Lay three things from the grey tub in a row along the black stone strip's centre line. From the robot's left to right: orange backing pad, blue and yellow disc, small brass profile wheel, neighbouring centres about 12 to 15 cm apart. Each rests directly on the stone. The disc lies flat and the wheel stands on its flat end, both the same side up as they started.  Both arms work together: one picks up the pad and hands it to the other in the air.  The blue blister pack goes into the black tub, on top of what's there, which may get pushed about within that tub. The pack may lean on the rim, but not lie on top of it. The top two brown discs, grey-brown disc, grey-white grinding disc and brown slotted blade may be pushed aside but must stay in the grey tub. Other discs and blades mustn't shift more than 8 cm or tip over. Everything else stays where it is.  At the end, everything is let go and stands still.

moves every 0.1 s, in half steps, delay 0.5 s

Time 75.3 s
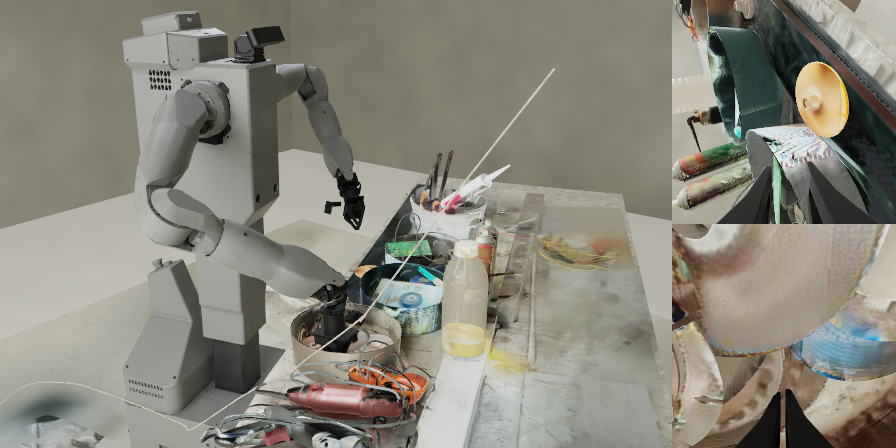C520 R504716597511599493580487441011e408610572 L521683763516552416491585551021e472576872

R508494499497496499500
R526478490493492492500
R534472489490486484500
R542468487490482478500
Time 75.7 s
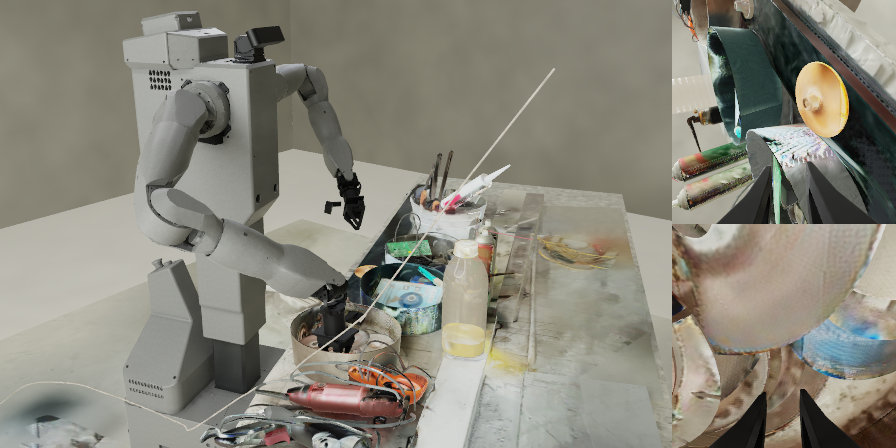C520 R504716597510599493580488441021e408609572 L521683763516552416491585551021e472576872

R540470487487478471500
R533474486486476469500
R525478482486476469500
R519484482485476469500
R520484486485476469500
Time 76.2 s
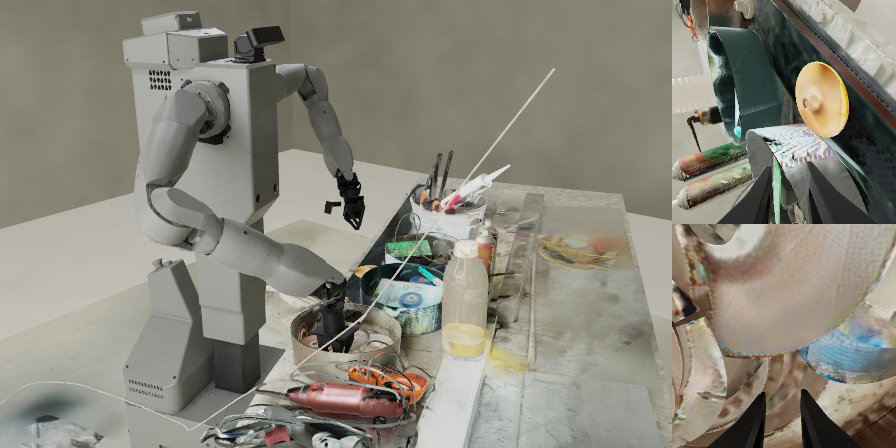C520 R504715598513599492583484447022e407609572 L521683763516552416491585551021e472576872

R522482490486476469500e466502500
R523482487486476469500e467504502
R519488487486476469500
R511496490490478474500
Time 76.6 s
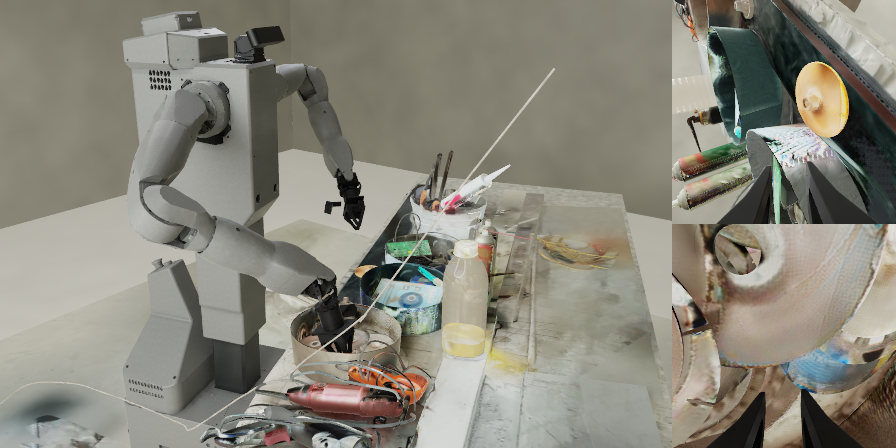C520 R508713599532594490586467462022e403608571 L521683763516552416491585551021e472576872

R515498488492480473500
R520490486494488479500
R518488480496496489500
R519484482495498493500
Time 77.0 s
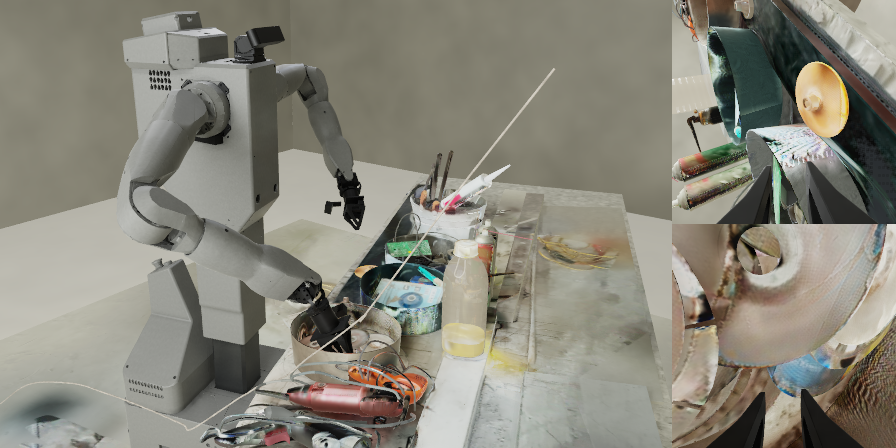C520 R510712599551586491583449480022e397608571 L521683763516552416491585551021e472576872

R521482482495500493500
R521482482495500493500
R522482484495500493500
R516486486496500495500
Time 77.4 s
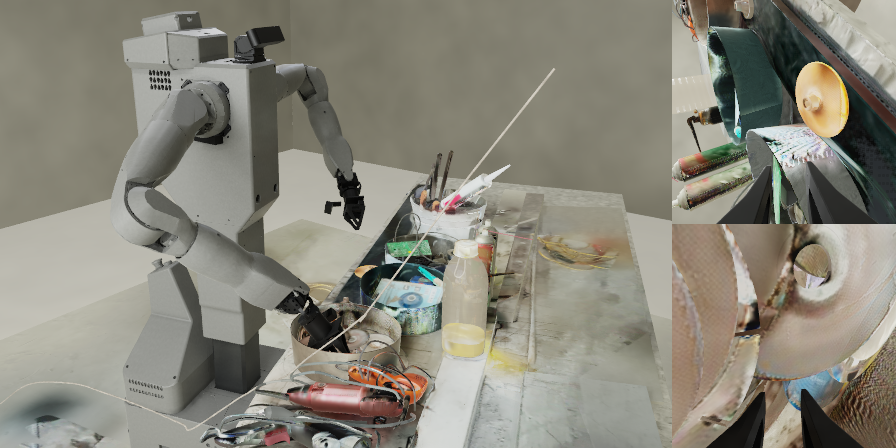C520 R509714601561579496578439490022e394608571 L521683763516552416491585551021e472576872

R514488491
R509490497
R504496499
hold
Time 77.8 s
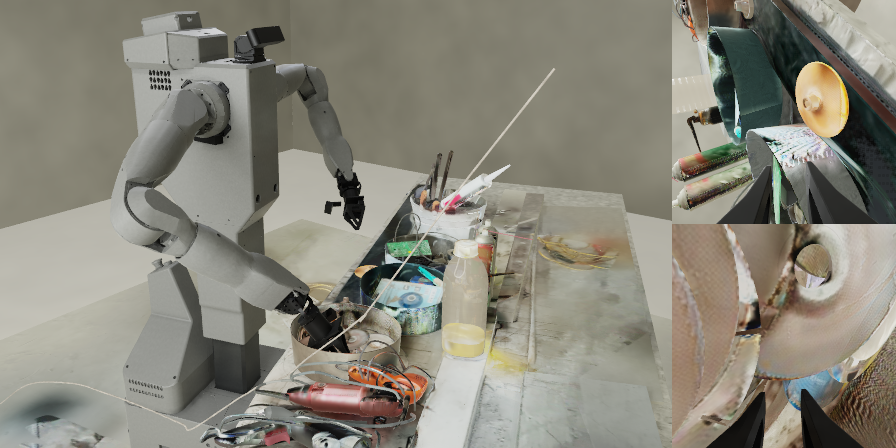C520 R510714600561579496578439491022e394608571 L521683763516552416491585551021e472576872

hold
R498504501
R498508501
R498510501
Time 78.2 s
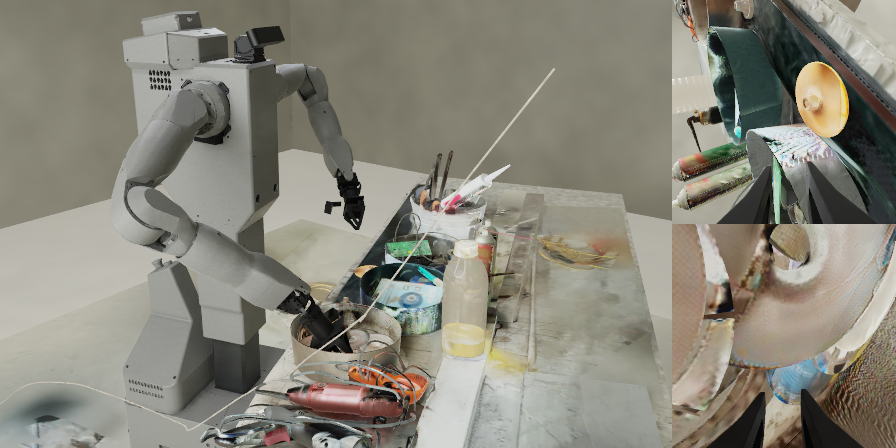C520 R511713599563578495577437491022e394608571 L521683763516552416491585551021e472576872

R498512501
R503510501501496497500
R505508502501492496500
R509506501501492496500
R508506504501492496500
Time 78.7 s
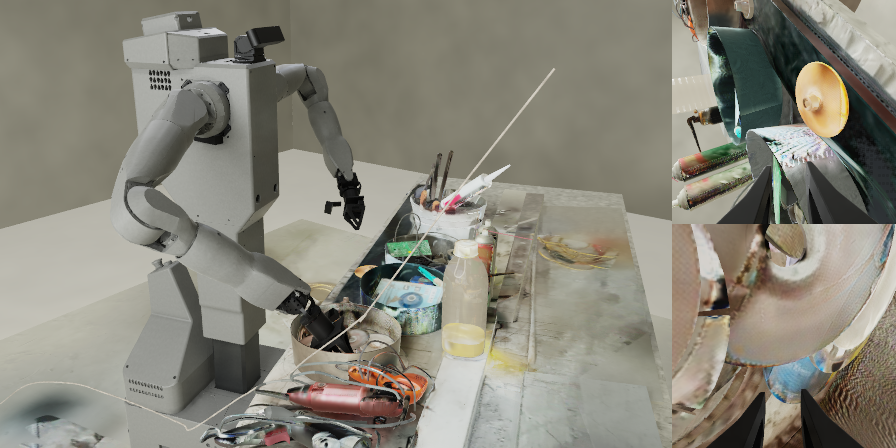C520 R512713598563577494577437491022e394608571 L521683763516552416491585551021e472576872

R510504505500492494500
R510504505500492494500
R507504506501494496500
R505504507
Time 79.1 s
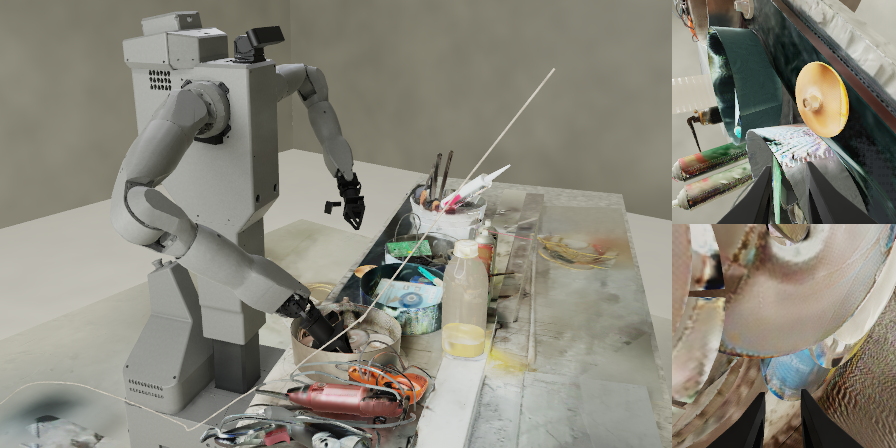C520 R512713596565576495575435494022e394608571 L521683763516552416491585551021e472576872

R503504508
R501502508
R501502508
R501502508
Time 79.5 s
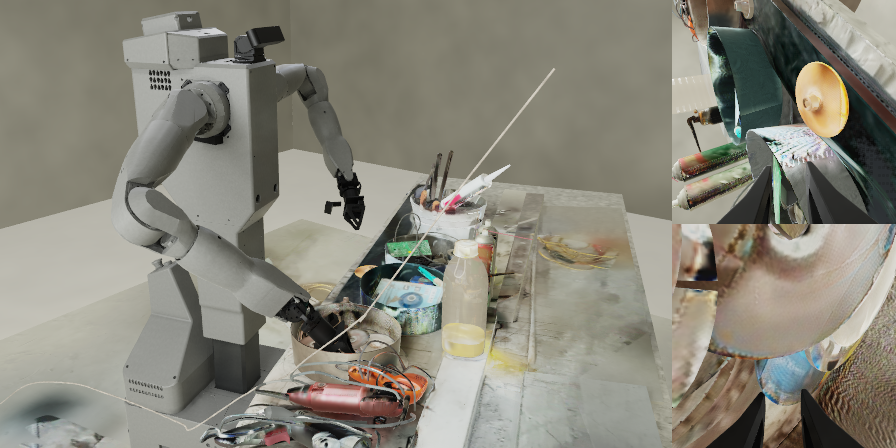C520 R514714596568573498573432498023e394608571 L521683763516552416491585551021e472576872

R500502506
R500502506
hold
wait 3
R498500505500500500495
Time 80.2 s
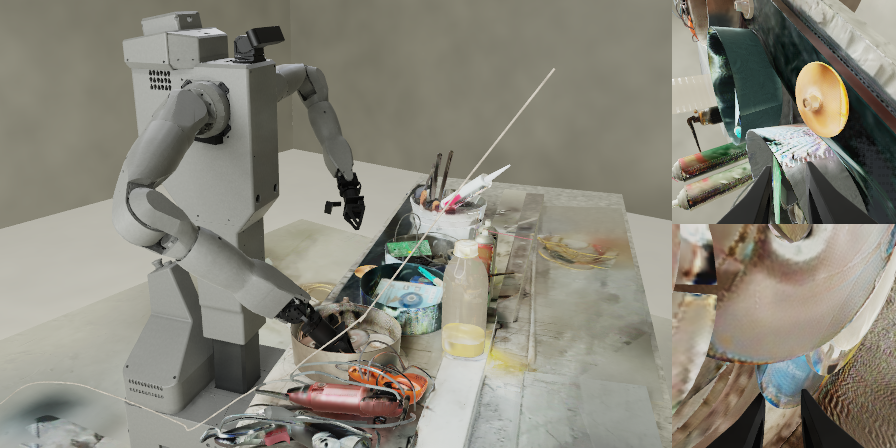C520 R515714596569573499573431498023e394609571 L521683763516552416491585551021e472576872

R496502512501500502495
R494504513
R495504517
R497502514
R501502508499498498500
R504500501499494496500
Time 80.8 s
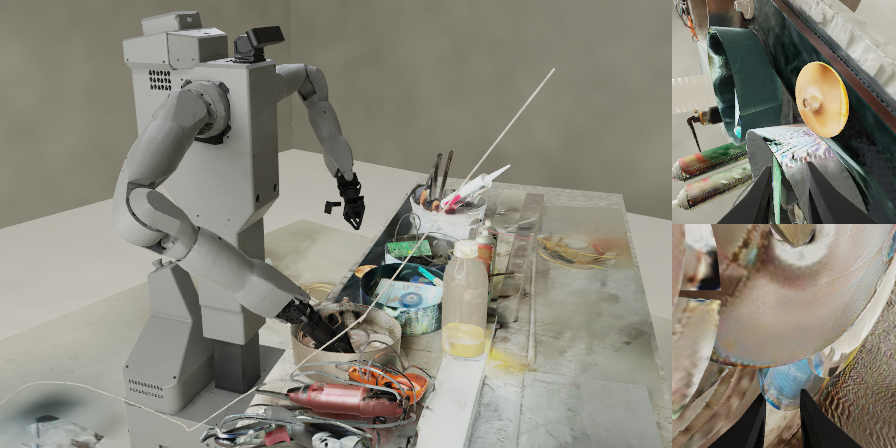C520 R514714597569573499573431498020e395609571 L521683763516552416491585551021e472576872

R508502497498494494500
R512500498500492494500e496510506
R510500498e495510504
hold
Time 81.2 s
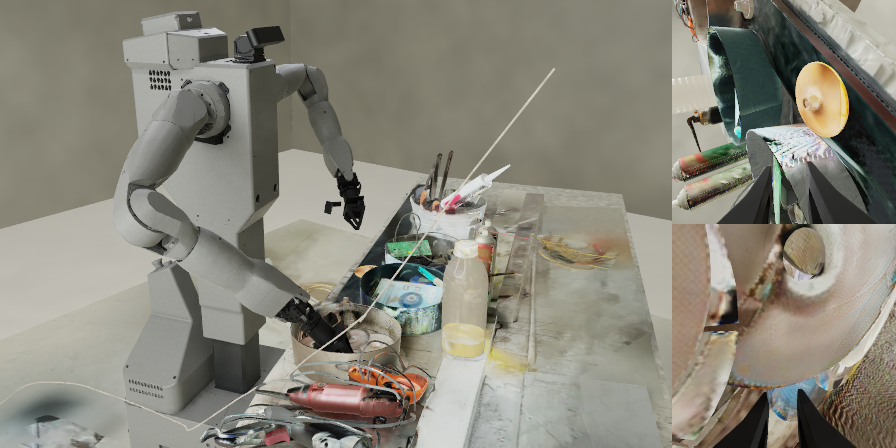C520 R514715599568573500573432498018e395609572 L521683763516552416491585551021e472576872

hold
hold
R499498496
hold
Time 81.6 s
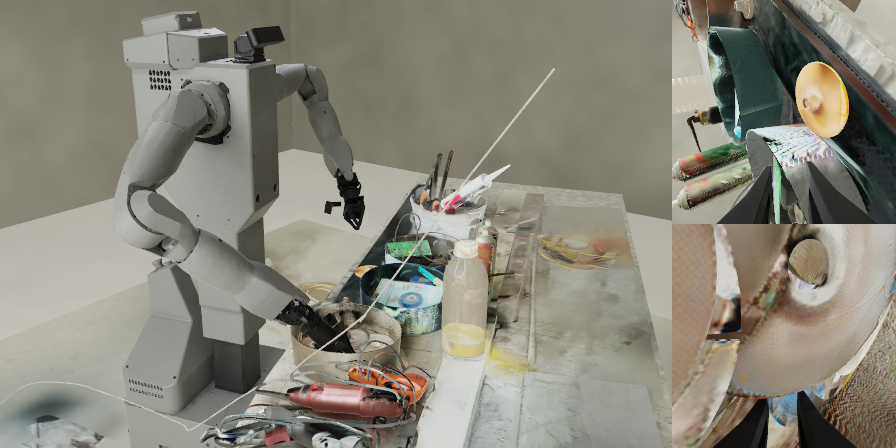C520 R515715600571571503571429502018e395610572 L521683763516552416491585551021e472576872

R499500496
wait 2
R502500499501502502482
R506500498500502500482
R506500500500500500490
R504498501500500500491
R504498501500500500491
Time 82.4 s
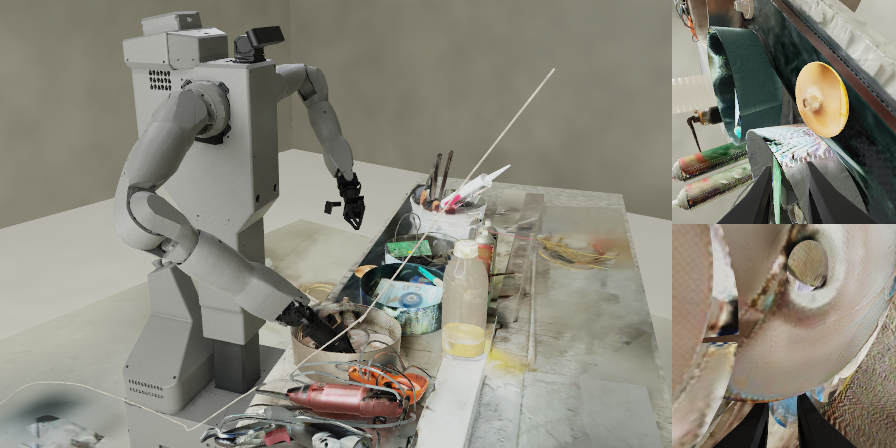C520 R515715600571570503570429502018e394611572 L521683763516552416491585551021e472576872

R504498501
R504498501
R504498501
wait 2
R504492501501500497491
R506484500500500494491
R506478500501502491491
R508474497500502489491
R506472500500500489492
R508472499502500487492
R509470501501500485493
R511470500501500485494
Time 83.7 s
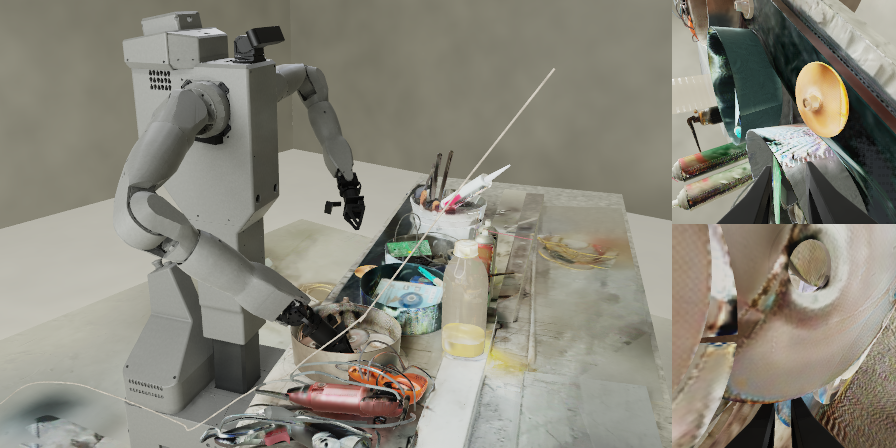C520 R516715600571570503570429503010e394611572 L521683763516552416491585551021e472576872

R513468500502500487494
R513468500502500487495
R515468499499500485495
R515466499499500485496
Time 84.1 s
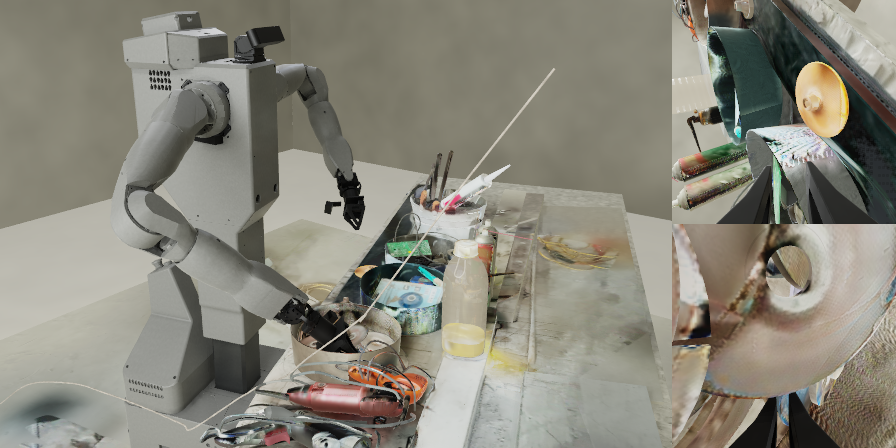C520 R517712601575566503566425502007e393610572 L521683763516552416491585551021e472576872

R515466499501500485496
R514466497501500485497
R510474498500500489497
R506484498
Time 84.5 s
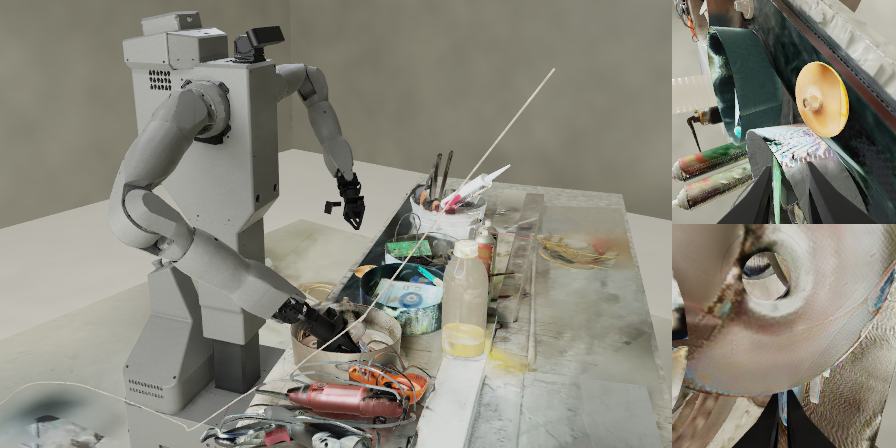C520 R518708601579561504561420502005e392610572 L521683763516552416491585551021e472576872

R504486499
R506486500
R506486498
R506486498
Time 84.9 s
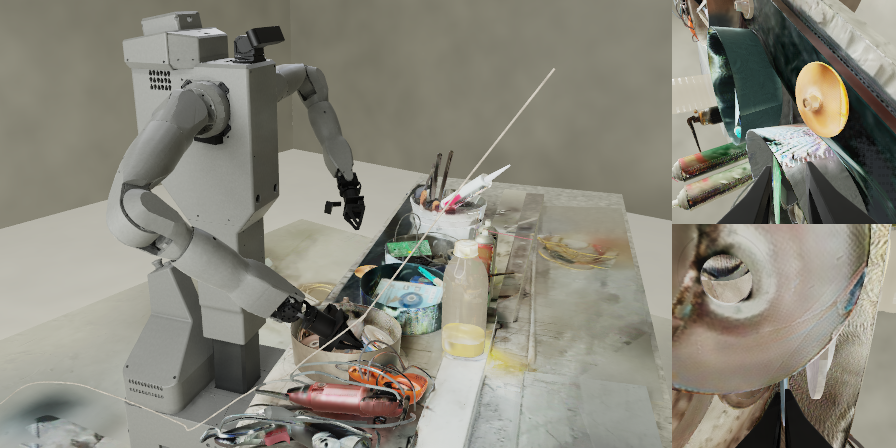C520 R519705601583555504555417501003e391609572 L521683763516552416491585551021e472576872

R504488499
R504492499
R504492501
R504492501
R504494501
R504494501
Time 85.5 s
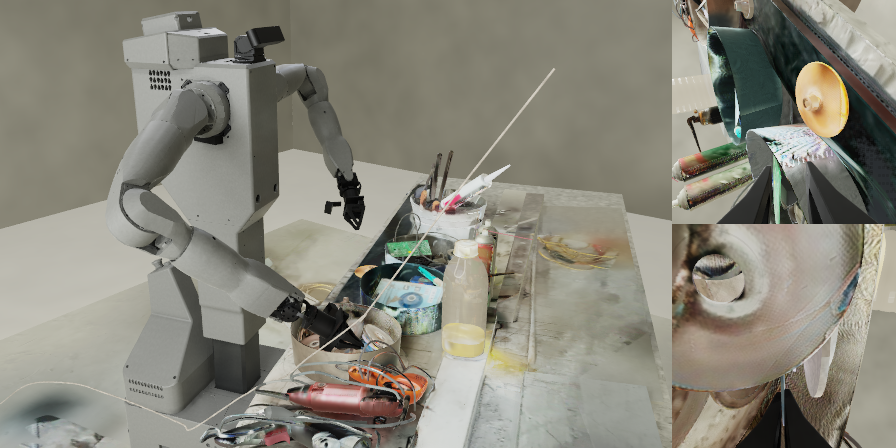C520 R519704601584554504554416501002e391609572 L521683763516552416491585551021e472576872

R504496501
R504496501
R496492495498500507499
R487486488499500515499
R482482485501500519499
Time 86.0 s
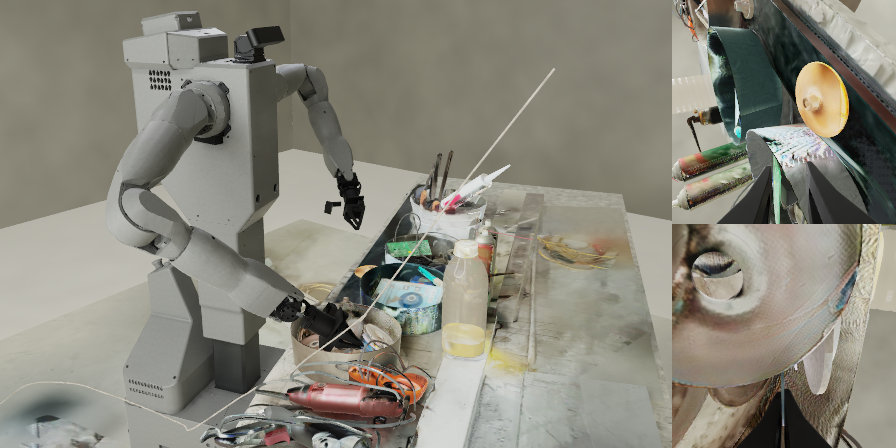C520 R519704601584554504554416501002e391608572 L521683763516552416491585551021e472576872

R478482480499500520499
R473488480498500518499
R472492482500498517499
R470498483500496517499
R468502482500496517499
R466502483500496517499
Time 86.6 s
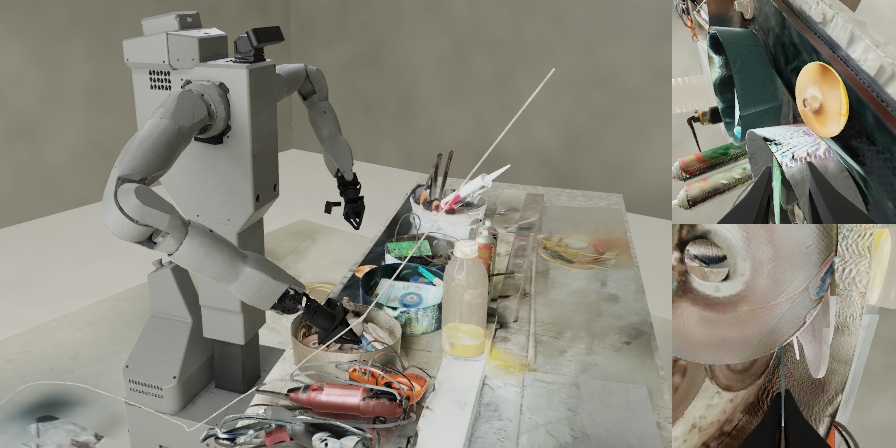C520 R518700599580560504560420502002e389605571 L521683763516552416491585551021e472576872

R462504484500494517499
R461506487498494513499
R464510488498494511499
R465514492498494511499
